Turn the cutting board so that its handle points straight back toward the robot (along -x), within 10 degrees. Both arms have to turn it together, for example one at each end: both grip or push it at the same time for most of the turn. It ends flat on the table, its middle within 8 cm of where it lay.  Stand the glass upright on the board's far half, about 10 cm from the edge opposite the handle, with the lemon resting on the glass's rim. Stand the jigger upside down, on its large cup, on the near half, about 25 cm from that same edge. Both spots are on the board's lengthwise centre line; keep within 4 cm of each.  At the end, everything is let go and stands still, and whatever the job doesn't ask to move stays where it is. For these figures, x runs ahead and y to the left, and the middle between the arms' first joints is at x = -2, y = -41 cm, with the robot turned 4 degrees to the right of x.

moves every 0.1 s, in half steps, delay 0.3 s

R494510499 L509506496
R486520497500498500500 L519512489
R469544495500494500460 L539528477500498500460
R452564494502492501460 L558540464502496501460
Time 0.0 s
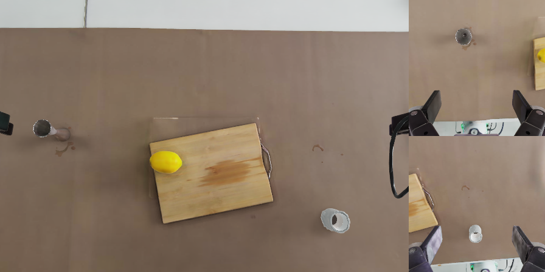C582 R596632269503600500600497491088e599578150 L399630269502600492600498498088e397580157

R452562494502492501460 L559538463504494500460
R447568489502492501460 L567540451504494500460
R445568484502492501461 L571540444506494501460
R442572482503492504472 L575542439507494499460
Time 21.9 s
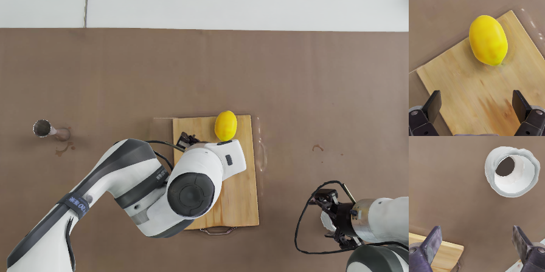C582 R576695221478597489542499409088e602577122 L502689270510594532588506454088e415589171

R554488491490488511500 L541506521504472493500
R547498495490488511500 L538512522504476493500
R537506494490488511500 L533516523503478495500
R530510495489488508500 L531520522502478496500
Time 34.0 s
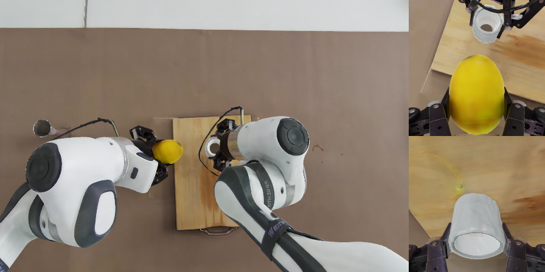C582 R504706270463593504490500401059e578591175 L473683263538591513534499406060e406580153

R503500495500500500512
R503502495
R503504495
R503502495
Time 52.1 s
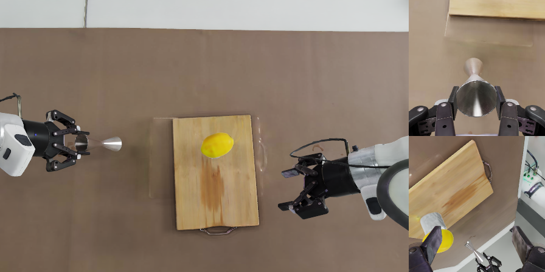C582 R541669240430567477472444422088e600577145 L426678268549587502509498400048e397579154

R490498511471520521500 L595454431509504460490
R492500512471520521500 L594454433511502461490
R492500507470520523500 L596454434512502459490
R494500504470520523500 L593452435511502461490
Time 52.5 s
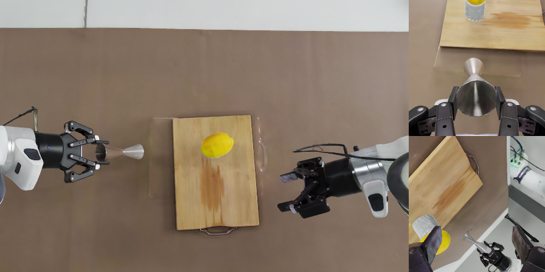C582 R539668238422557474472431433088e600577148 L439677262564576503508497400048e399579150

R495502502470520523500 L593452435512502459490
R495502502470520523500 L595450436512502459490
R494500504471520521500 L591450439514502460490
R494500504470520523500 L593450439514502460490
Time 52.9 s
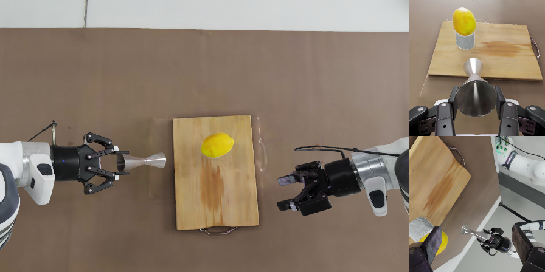C582 R538666238415545474474420446088e600578150 L453675256577563504508496400048e400578147

R494500504469520522500 L593448439514500458490
R496500503470520523500 L590448442514500460490
R491502504470522523500 L590448442514500458490
R487502504469522522500 L591446445514498458490
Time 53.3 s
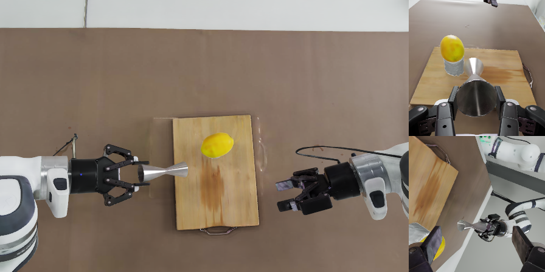C582 R536664236409533475478411459088e600578152 L466673250588548504507495400048e401578146

R482504504470522520500 L589446448514498458490
R477504506471520521500 L582450452514498460490
R474506507474518520500 L572454460514498464490
R471508508478516518500 L563456469514498469490
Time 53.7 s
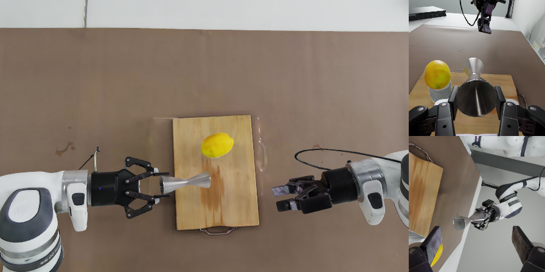C582 R534663235404521479485405474088e600578153 L479671243595530505507495400048e402578146

R473512509479514514500 L551460479513498471490
R475512510483512512500 L543462486513498475490
R478510509486512511500 L537464489512498477490
R479510510487510509500 L530464493511498479490
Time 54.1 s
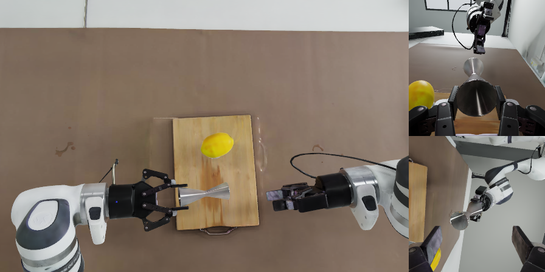C582 R531662235402511485492401486088e600578153 L489669236598517505506495400048e403578146

R481510511487510509500 L529464492513496479490
R481512511489510508500 L526464493512496481490
R483512512489510508500 L526464493512496481490
R484512510489508508500 L524462492513496482490
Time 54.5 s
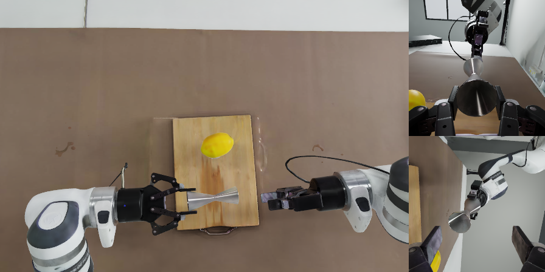C582 R528662234401506488495400493088e600579154 L494668234599510505506495400048e404578148

R486514511490508506500 L520464496513496484490
R487514512490508506500 L515464496512496486490
R492514512493506505500 L512464499511496488490
R494514513494506504500 L509464500513496488490
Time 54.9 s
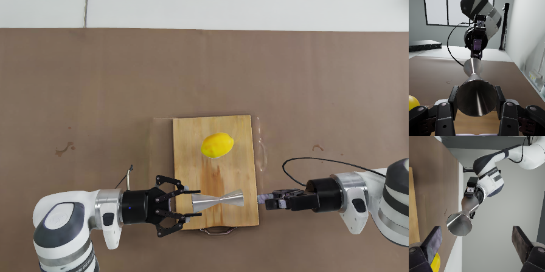C582 R527662234401503490498400496088e599579154 L497668233600506505506495400048e404579149

R494512513496506503500 L508464502513496488490
R495512513496506503500 L508464502513496488490
R495512509 L506470501509496491490
R498512508 L501480498507498495490
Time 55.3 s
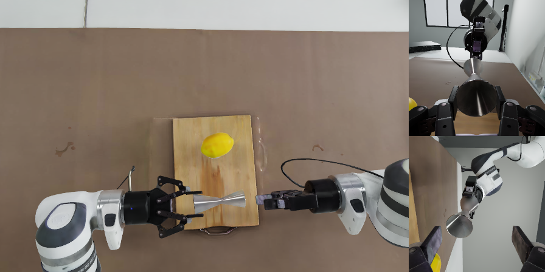C582 R526662234400501491499400498088e599579154 L498667233600505505506495400048e404579150

R501508507 L496488498
R502504505 L494492499
R504500504 L494494499
R504498504 L494494499
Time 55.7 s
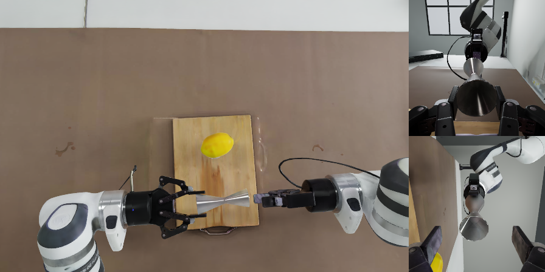C582 R525663235400500492500400501088e599579155 L499664233600500506506499400048e404579150

R504498502 L495496497
L497496496
L497498496
hold
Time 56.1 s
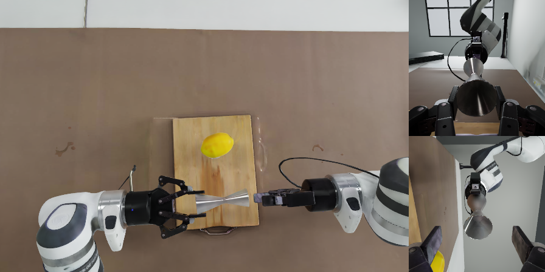C582 R525664236400500493500400501088e599579156 L499664233600500507507500400048e404579150

hold
hold
hold
hold
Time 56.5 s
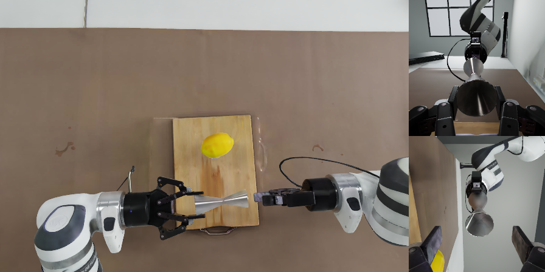C582 R525664236400500493500400500088e599579156 L498663233600500507507501400048e404578148

hold
R495498497
R487498498
R470498498
R453498499
R445496499
R440498499
R451498500
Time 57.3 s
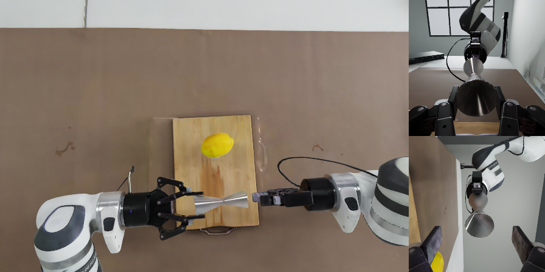C582 R524664236400500493500400500088e598579156 L498663233600500507507500400048e404578148

R466498501
R480500504499500502460
R489500504497502501460
R493500505497502501460
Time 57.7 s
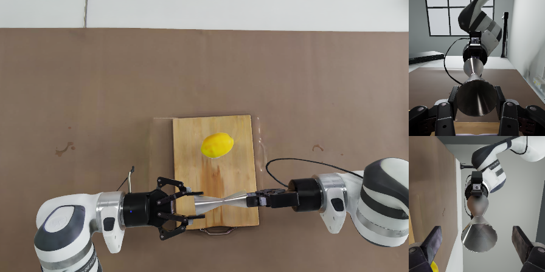C582 R516664235400501492499400499088e597579156 L498663233600500507507500400048e404578148

R494500504497502501460
R492500503497500501460
R493502501497500501460
R495502502497500501460
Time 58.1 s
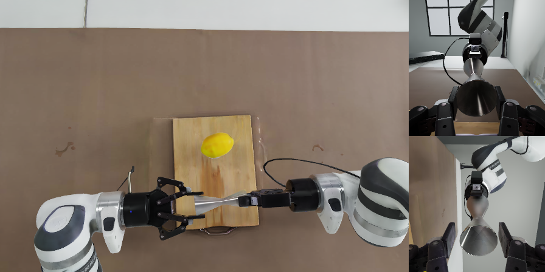C582 R515663235400501493499400499053e596579156 L498663233600500507507500400048e404578148

R496502500497500501460
R496502500497500501460
R496502500
R496502500
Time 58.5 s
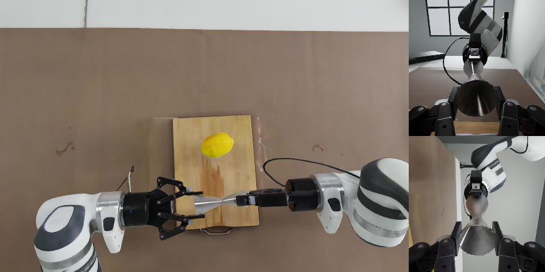C582 R515663236400501493500400499042e596579156 L498663233600500507507500400048e404578148

R496502498
R496502498
R496502498 L504500500500500500540
R496502498 L504500500500500500540
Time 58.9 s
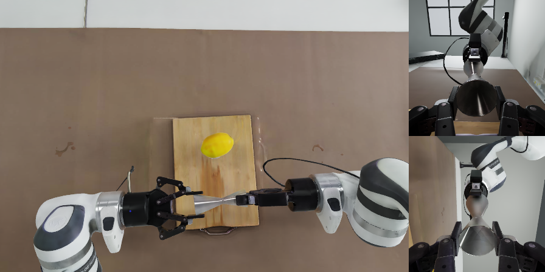C582 R515663236400501493500400499042e596579156 L498663233600500507507500400048e404578148

L504500500500500500540
L503500499500500500533
R507500504 L500504500500500500520
R512496508 L497504501500500500507
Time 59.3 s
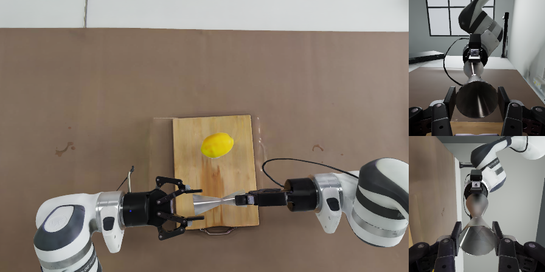C582 R514663236400500493500400501042e596579156 L498663233600500507507500400062e404578148

R512494508 L497504501
R512494508 L497504501
R511496505 L497504501
R506498501 L497504501
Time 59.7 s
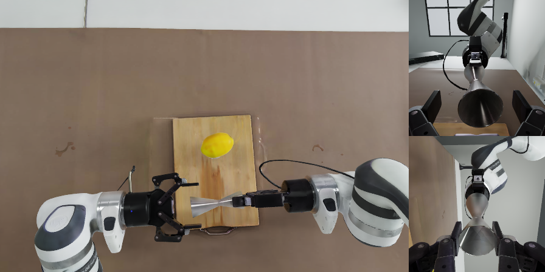C582 R513664235400500492500400501042e596580156 L499663233600500507507500400088e404578148

R504498497 L497504501
R501498494 L497504501
R499498493
R499498493
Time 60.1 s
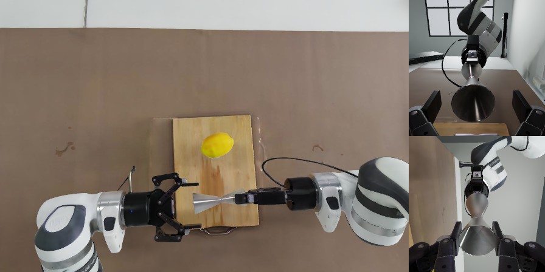C582 R514664237400500494500400501042e596580157 L499663233600500507507500400088e404578148

R499500493
R501500494 L488500496
R500500496 L476500495
R500502496502496496490 L447500494
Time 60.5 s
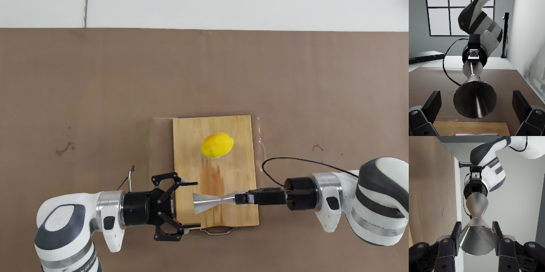C582 R514663236400500494500400501042e596580157 L498663233600500507507499400088e404579149

R498504495505496494490 L421498487501500503500
R498504495505496494490 L424496486
R497506496509492487490 L414490484500500509500
R496508498513488478490 L410484479500500518500
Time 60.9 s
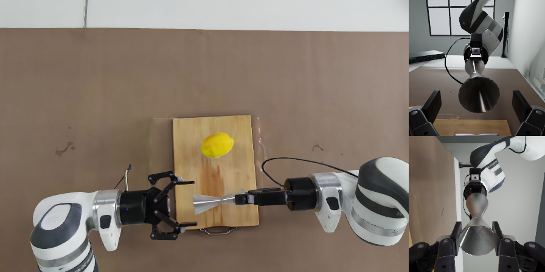C582 R514664236400500493500400500042e596580156 L495664234600500507507500400088e404579149

R496508503513490479490 L424480477500500518500
R494506504518488473490 L428472479499500529500
R493510501522484466490 L433472477496500538500
R491514500525482459490 L431474481494498551500
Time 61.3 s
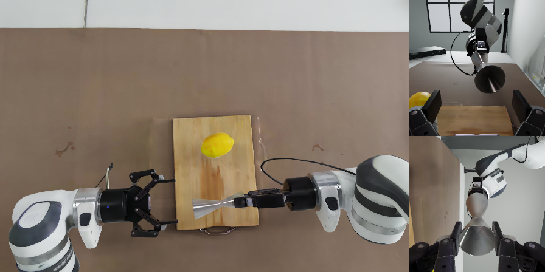C582 R514665235401505488495400495042e596579156 L484666235600504507507500400088e402578147

R487510500527480455490 L430472487496496556500
R485508499527480455490 L429470489497496559500
R483508498527480455490 L429472494497494559500
R484510501527480455490 L430476496497494559500
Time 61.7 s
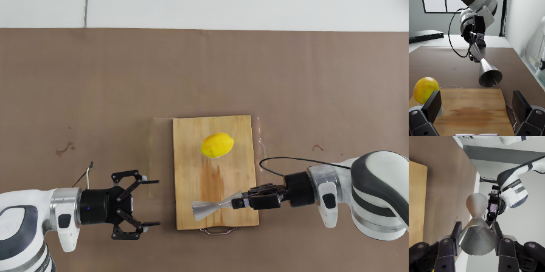C582 R514667234405522480481403483042e596579155 L474665234598521505505500400088e402577137

R484512501526480457490 L431482499497494559500
R486512502526482457490 L433484500497494559500
R486512502526482457490 L433486500497494559500
R486510502528482458490 L434486502497492559500
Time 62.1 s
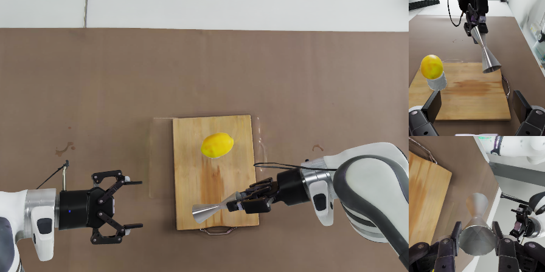C582 R513670233415545473465413465042e595578151 L465661234588548504504500400088e405578124

R485508504528482458490 L434484502499492560500
R485506504528482458490 L439486501499492555500
R485506504530482459490 L446486500500492549500
R485506504530482459490 L459490497500492536500
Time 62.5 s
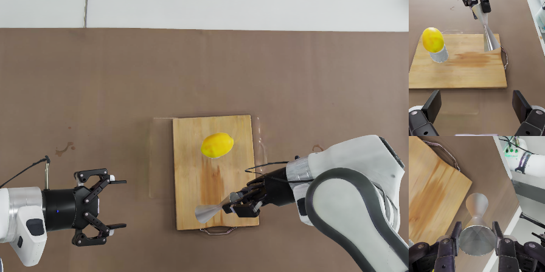C582 R512673232431566471453428449042e594578149 L455660234571570502503499400088e407579118

R483506503529482461490 L470494494498492526500
R483506503531482462490 L478498491498492517500
R482506504531482462490 L483498489498492513500
R482506504531482462490 L488498489498494508500
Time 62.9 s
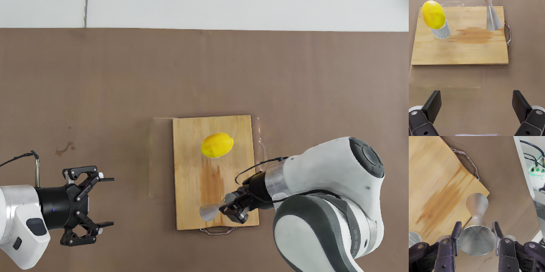C582 R511675232451583474447448433042e592578148 L449658236555583502504500400088e410580116

R480506504531482462490 L488498489498494508500
R478508504530480463490 L490498488498494508500
R475510505530480463490 L492496489499494506500
R474516507527484469490 L494496490500496504500
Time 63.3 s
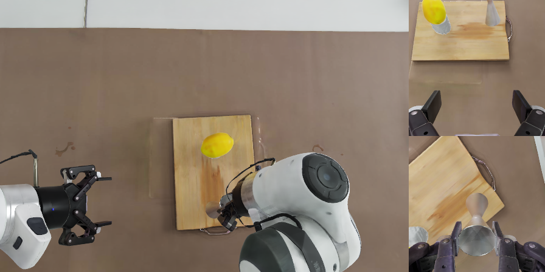C582 R511677231473595482448470420042e590578147 L448658236553585502504500400088e410580116

R470524510522486473490 L495498493
R472534511515492483490 L496502494
R473540513511496492490 L497506496
R475540514506500496490 L499508497
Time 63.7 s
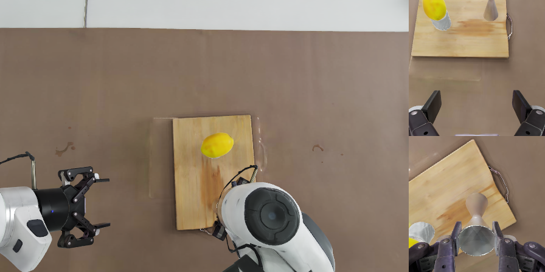C582 R510679230494600494454492412042e588578146 L447658235550586503507500400088e412580114

R480536512 L500506500
R482532509
R481526506
R484524505 L503500504
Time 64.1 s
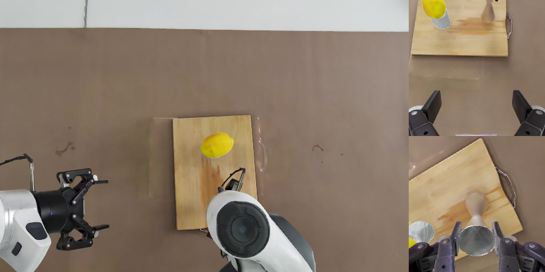C582 R509683231500600498457498410042e586579148 L447658234550587503507500400088e412581113

R487522504506502501490 L503500504
R488520505506502501490 L503500504
R489516504 L503500504
R489512504 L503500504
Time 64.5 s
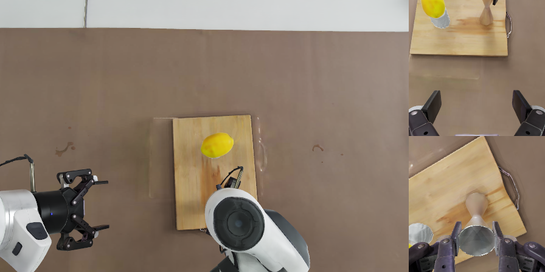C582 R509687231501600498458498409042e585579150 L446658234550587503507499400088e412581113

R489508504 L503500504
R487506504
R487506504
R487506504
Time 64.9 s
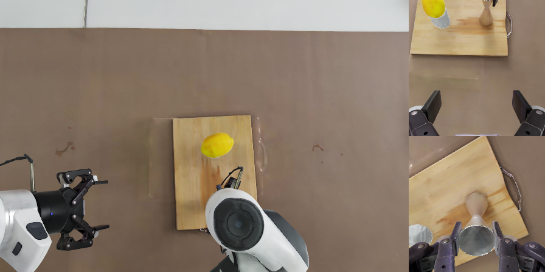C582 R509688231501600498458499409042e585579150 L446658234550587503507499400088e412581113

R490506502
R493506501
R497504501
hold
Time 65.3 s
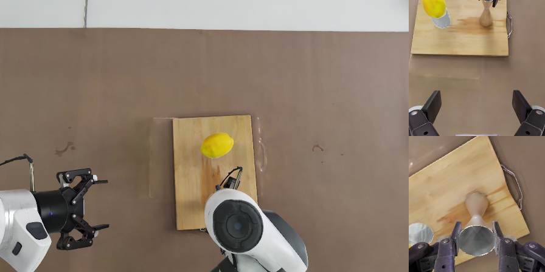C582 R508688232500600500457500410042e585579150 L446658234549587503507500400088e412581113

hold
hold
hold
hold
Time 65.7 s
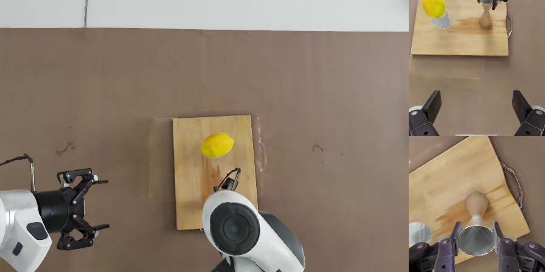C582 R507689232500600500457500410042e585579151 L447658234549587503507500400088e412581113

R501500503500500500540
R501500503500500500540
R500500500500500500540
R498500499500500500540
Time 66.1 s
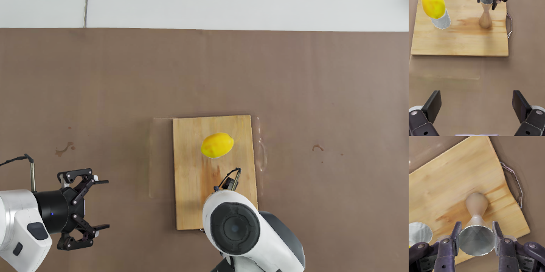C582 R507689232500600500457500410042e585579151 L447658234549587503507500400088e412581113

R496500498498500499528
R498500499498500499516
hold
hold
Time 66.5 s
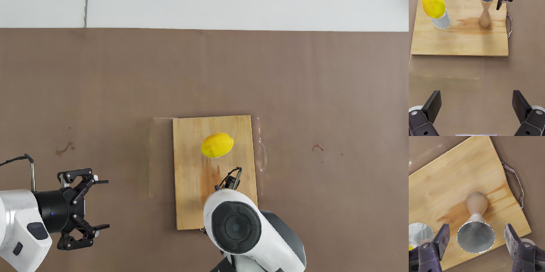C582 R508689232500600500456500410077e585579151 L447658234550587503507500400088e412581113

hold
hold
hold
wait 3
R499498497
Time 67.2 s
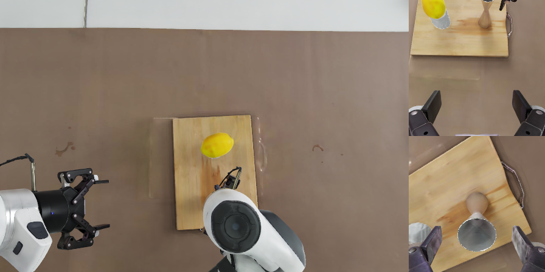C582 R508689232500600500456500410088e584580151 L447658234550587503507500400088e412581114

hold
R501496498
R501494498
R502476501
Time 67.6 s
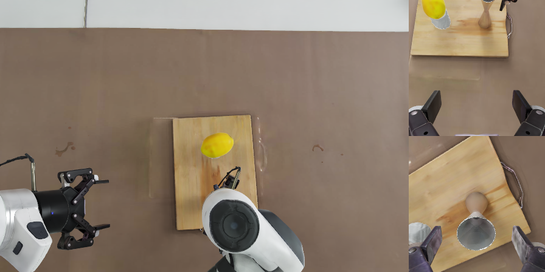C582 R507689232501600500457500410088e584580151 L447658234550587503507500400088e412581114

R502458501
R506428496
R513404491
R534382477
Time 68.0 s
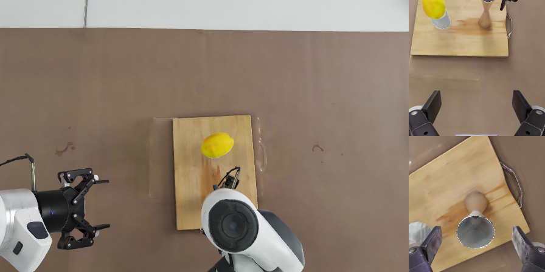C582 R507688232501600499456500410088e584580151 L447658234550587503507500400088e412581114

R554372464
R577368449
R591370439501500507500
R591388436500498509500
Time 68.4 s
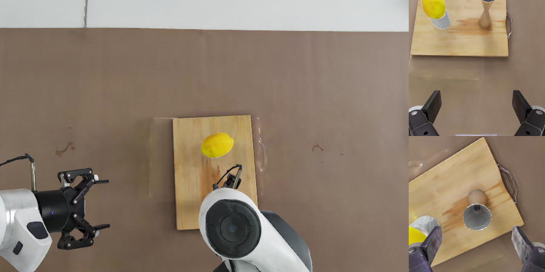C582 R508676232503600499456501410088e586579148 L447658234550587503507500400088e412581114

R585408438500496509500
R566442448498496508500
R545468460498496508500
R526490471498496508500e514502451
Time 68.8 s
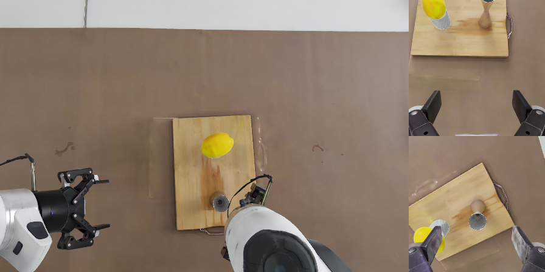C582 R519657227504600500455502411088e593576136 L447658234550587503507500400088e412581114

R515502479496496507500e506502465
R511508483497496505500
R510506485497496505500
R506504483499496506500
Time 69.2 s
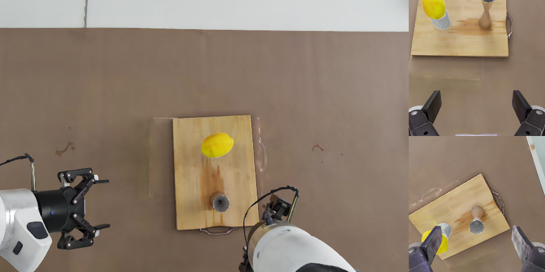C582 R524650223503600501455502411088e598576129 L447658234550587503507500400088e412581114

R506502483498496508500
R507502486499498506500
R507498490
R504498496
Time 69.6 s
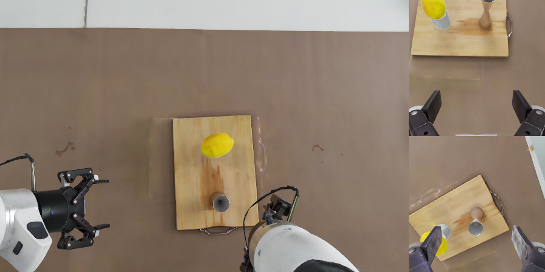C582 R525651222503600500456501410088e597576128 L447658234550587503507500400088e412581114

hold
R496502503
R496502504
R496502504
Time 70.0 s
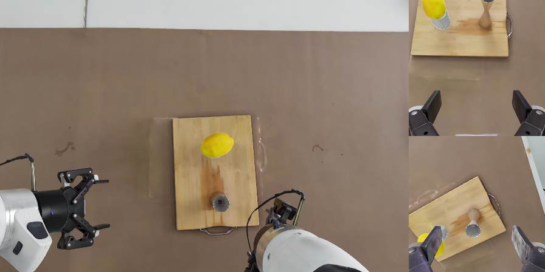C582 R526651220501600499456500410088e598576125 L447658234550587503507500400088e412581114

R497502505
R498500504
R498500504
R496500503
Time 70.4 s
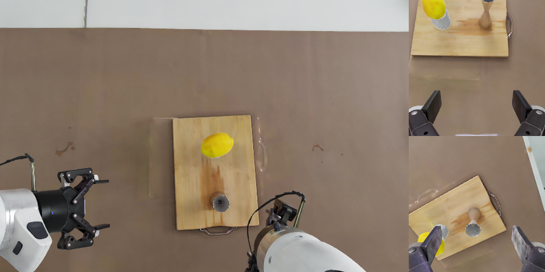C582 R526651220500600500456500410088e598576124 L447658234550587503507500400088e412581114

R496500503
R496500503
R496500503
R496500503
R496500503
R496500503
R496500503
R496500503
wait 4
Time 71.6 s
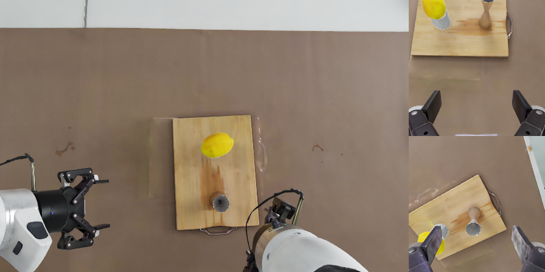C582 R526651221500600500456500410088e598576125 L447658234550587503507500400088e412581114

done
